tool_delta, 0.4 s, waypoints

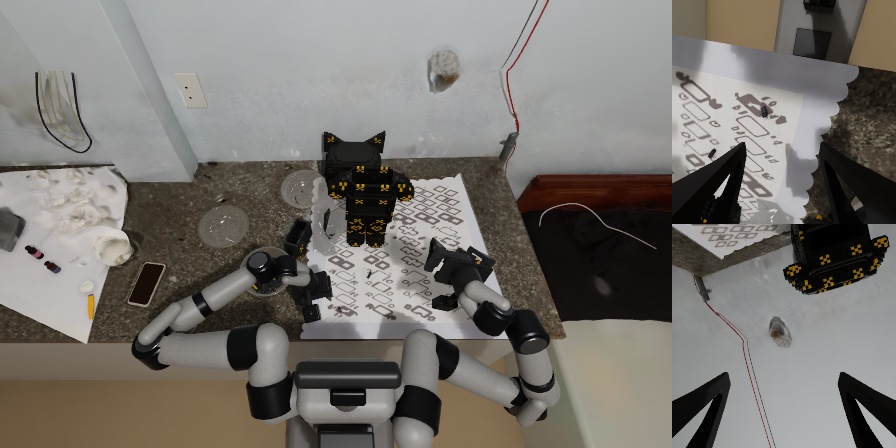R 260 716 399, -1 36 93, -96 -27 9, 89. L -48 1016 390, 27 95 -12, -95 25 -16, 61. Camera 1140, 0 84 54, 100 0 0

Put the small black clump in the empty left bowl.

L488461541477480474471
